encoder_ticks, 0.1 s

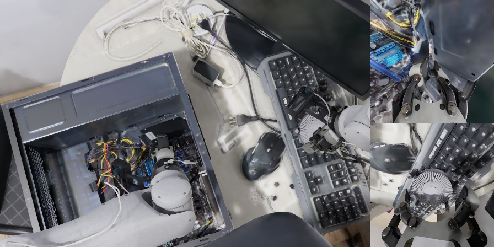R joints -110 -15 92 -118 -25 3 58, 301 -364 67, 22 12 -97, 43 -90 -1, 115. L joints 6 -74 26 -101 -113 -8 63, 435 -12 99, 67 -17 -72, 69 -22 69, 7. Camera 204 38 1277, 20 -10 -97, -43 -90 0
792,1877,3098,711,1760,2083,2712,115,2112,1206,2340,900,766,1953,2765,7

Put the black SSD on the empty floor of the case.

792,1877,3098,711,1760,2083,2712,117,2105,1209,2336,892,764,1954,2768,0
